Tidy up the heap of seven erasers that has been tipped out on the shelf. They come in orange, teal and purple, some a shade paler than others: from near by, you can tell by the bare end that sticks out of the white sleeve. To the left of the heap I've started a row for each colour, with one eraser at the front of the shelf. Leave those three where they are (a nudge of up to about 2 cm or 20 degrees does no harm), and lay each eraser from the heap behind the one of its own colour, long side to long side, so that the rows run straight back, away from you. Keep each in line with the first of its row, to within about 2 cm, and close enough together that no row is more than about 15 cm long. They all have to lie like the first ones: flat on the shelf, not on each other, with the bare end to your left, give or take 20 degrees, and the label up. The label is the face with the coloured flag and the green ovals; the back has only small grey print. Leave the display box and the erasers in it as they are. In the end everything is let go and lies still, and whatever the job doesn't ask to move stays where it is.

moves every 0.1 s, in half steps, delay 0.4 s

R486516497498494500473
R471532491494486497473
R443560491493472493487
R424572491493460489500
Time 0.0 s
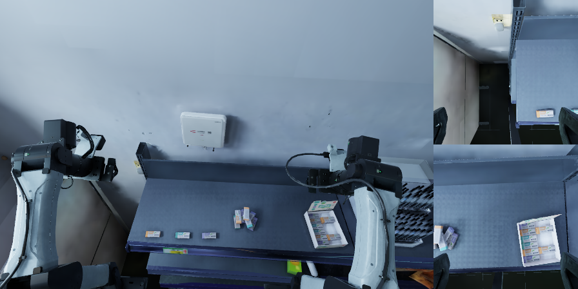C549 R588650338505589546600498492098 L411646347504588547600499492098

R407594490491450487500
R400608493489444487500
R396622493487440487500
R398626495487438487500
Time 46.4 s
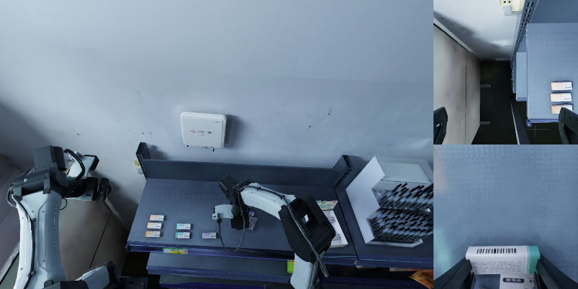C549 R527722335503600500497500600052 L403661340504588547600499493098

R491446507515500511490 L526510498495516493460
R495420506519500516490 L551522495489532485480
R500400502522502518490 L573534491486548479500
R496406498511524539490 L597546489487566469500
R490418495494548562490 L616552484489576461500
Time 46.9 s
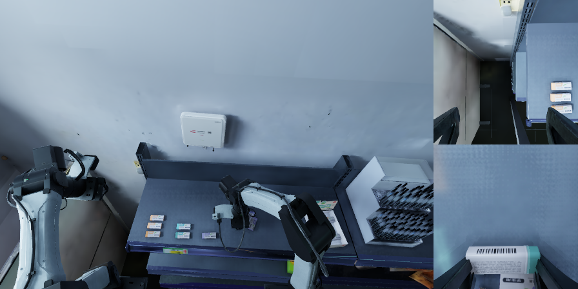C549 R527722335503600501497500600052 L403661340505588547600498492067

R479428486473568580490 L639558476495590449500
R458430478458576593490 L653554474501596442500
R436428470443576599490 L661546472514598433500
R427426463430574604490 L663538471527594426500
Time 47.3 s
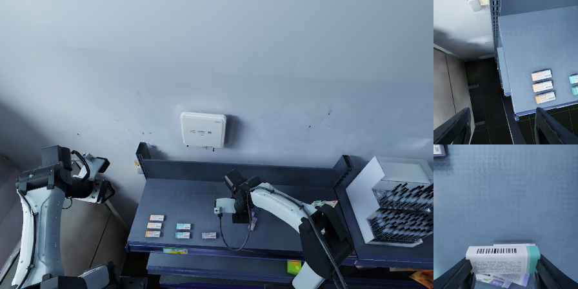C549 R526709337490599510504490599052 L413665339524589539595487471057

R423426459416568605490 L661534468537584419500
R424424455404560604490 L660532460542576413500
R420428449391548601490 L659526456540564411500
R421432443379538598490 L653518453536554411500
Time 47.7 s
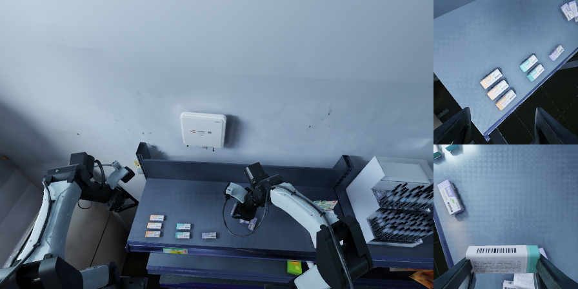C549 R522700338452587507541516590052 L434674336561577519565465433057

R432430450373524591490 L645506451523544420500
R442432455366512580490 L634504438496536431500
R455446460380500563490 L620512442462526456500
R467464463389494548490 L615534466442516479500
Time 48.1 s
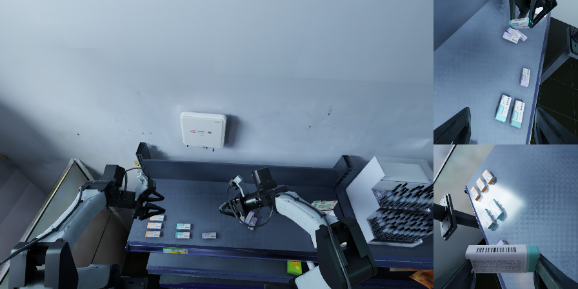C549 R509692338414552503543566561052 L460683337590544509518482403057

R481484464403492527490 L599530491442502495500
R491500467419490511490 L581512515460490502500
R496508478442492501490 L560496525482486500500
R497506484466496499490 L544500524490486501500
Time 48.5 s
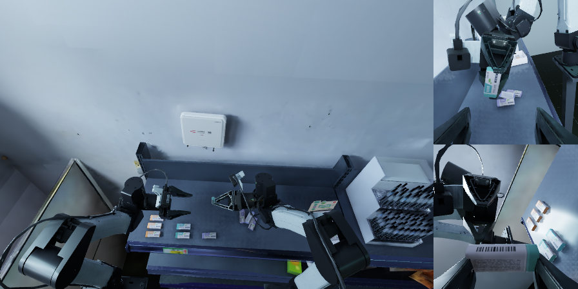C549 R500680338401512500511593536052 L484677333600504494493519402057

R497504486482496498490 L526514518490488503500
R497504488492498499490 L521514516492490503500
R497502486 L517512514494492503500
R495502486 L515512513494492503500
